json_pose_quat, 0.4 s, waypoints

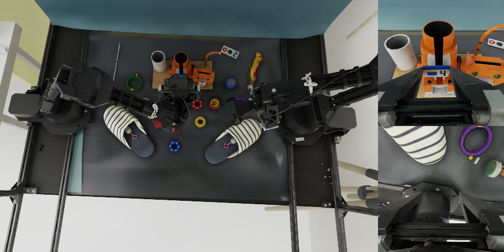R -10 -287 133, 7 -26 -96, 97 26 0, 61. L 125 18 97, 93 3 -36, 3 -100 -1, 43. Camera -269 -23 943, 23 0 -97, 4 -100 1
{"right": {"position": [-0.010, -0.287, 0.133], "rotation": [0.107, 0.604, 0.786, -0.084], "gripper": 0.061}, "left": {"position": [0.125, 0.018, 0.097], "rotation": [0.013, -0.826, -0.010, -0.564], "gripper": 0.043}}

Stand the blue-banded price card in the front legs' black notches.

{"right": {"gripper": 0.062}, "left": {"position": [0.119, 0.015, 0.088], "rotation": [0.012, -0.824, -0.011, -0.567], "gripper": 0.031}}
